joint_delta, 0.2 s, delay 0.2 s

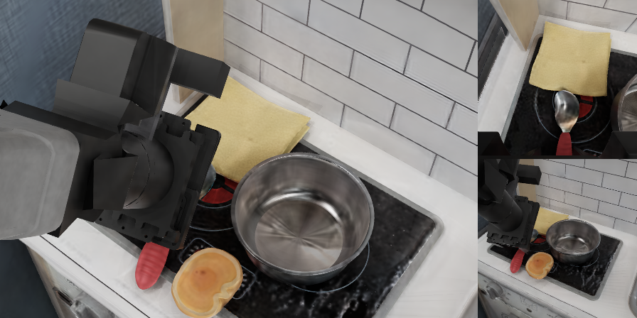R joints 16 93 46 -8 1 1, 335 92 14, 55 13 -83, 24 -97 1, 39. Camera 102 -170 596, 46 34 -82, 60 -80 0

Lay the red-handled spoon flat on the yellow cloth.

R499503503496501501478
